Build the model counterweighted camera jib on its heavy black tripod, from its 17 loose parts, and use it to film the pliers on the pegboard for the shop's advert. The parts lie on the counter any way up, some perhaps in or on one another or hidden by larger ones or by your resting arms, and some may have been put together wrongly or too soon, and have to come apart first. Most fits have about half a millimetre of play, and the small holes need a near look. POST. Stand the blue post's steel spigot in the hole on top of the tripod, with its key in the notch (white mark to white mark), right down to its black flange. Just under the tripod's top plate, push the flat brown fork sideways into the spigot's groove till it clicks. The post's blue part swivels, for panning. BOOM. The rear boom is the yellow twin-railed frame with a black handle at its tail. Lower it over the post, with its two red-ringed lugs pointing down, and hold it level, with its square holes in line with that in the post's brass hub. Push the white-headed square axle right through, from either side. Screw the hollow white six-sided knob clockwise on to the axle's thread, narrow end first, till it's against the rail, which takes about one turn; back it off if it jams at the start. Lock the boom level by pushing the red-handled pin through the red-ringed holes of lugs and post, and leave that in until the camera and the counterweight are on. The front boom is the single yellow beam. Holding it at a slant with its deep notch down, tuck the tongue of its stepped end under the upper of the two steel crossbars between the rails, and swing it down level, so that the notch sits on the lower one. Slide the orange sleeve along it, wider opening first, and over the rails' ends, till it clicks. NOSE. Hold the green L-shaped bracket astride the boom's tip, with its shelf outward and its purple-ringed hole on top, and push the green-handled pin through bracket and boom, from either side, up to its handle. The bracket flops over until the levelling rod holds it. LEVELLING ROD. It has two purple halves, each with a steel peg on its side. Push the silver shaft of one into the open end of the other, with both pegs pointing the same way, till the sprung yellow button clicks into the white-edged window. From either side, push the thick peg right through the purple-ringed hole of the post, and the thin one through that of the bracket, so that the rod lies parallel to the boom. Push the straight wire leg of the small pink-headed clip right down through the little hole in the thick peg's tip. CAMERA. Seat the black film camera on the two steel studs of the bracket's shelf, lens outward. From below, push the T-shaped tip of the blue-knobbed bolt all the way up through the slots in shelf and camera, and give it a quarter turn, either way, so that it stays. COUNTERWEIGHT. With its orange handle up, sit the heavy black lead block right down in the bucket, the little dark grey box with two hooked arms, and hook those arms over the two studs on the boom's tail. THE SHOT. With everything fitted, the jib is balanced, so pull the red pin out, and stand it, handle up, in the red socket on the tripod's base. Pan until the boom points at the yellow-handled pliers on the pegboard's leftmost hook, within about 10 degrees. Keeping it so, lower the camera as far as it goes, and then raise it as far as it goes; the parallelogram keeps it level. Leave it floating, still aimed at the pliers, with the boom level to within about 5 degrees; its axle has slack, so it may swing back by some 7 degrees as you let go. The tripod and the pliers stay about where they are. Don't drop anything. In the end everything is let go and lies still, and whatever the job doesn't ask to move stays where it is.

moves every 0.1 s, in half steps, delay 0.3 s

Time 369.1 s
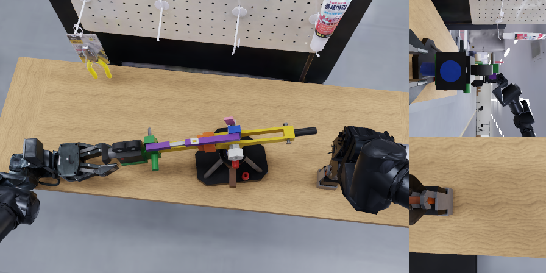C569 R578742321500600500488500401008e609646257 L447731327600495507507501400033e388689257

R498506500
R498508500
R498510500
R498506500
